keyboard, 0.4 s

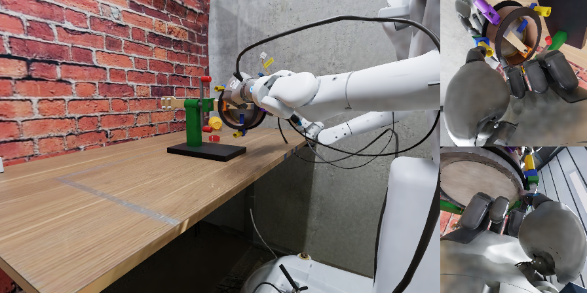R 167 -9 920, -48 -22 -85, 84 15 -52, 0, tips -52 -162 220, -56 -165 222, -30 -140 134, -6 -137 139, 10 -146 127. L 108 1 807, 47 33 82, -87 3 49, 35, tips -61 148 219, -59 193 219, -28 153 120, -7 157 116, 12 161 110. Camera 242, 0 22 98, 100 0 0

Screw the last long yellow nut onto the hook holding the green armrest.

L> k8 l14 z3
